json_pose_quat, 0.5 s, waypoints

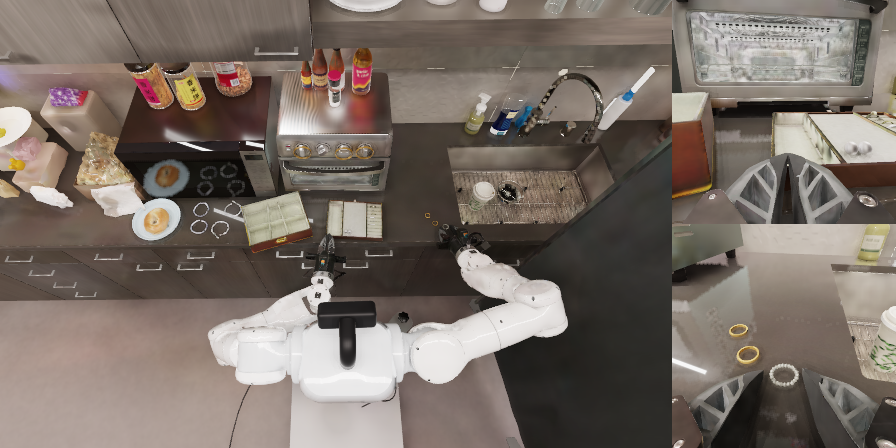R 504 -404 7, 87 15 -47, 17 -99 0, 33. L 462 48 29, 99 -13 -6, -13 -99 0, 0. Camera -128 20 1253, 47 0 -88, -1 -100 -1
{"right": {"position": [0.504, -0.404, 0.007], "rotation": [0.045, -0.853, -0.074, -0.515], "gripper": 0.033}, "left": {"position": [0.462, 0.048, 0.029], "rotation": [0.047, 0.727, -0.048, 0.683], "gripper": 0.000}}

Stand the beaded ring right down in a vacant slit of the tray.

{"right": {"position": [0.503, -0.405, 0.014], "rotation": [0.044, -0.855, -0.073, -0.511], "gripper": 0.015}, "left": {"rotation": [0.042, 0.728, -0.043, 0.683]}}
